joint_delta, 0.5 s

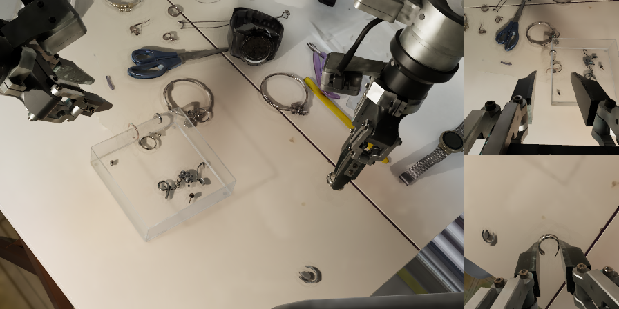R joints -110 -75 49 103 105 -25 -33, 378 -106 56, -18 19 -97, 91 -34 -24, 23. L joints 119 15 -72 -116 -70 19 25, 439 174 127, 35 -62 -70, -87 -49 0, 36. Camera -2 199 699, 52 -23 -82, -12 -97 20

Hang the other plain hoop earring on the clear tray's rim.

R433559550453388649386494 L500500500500500500500501
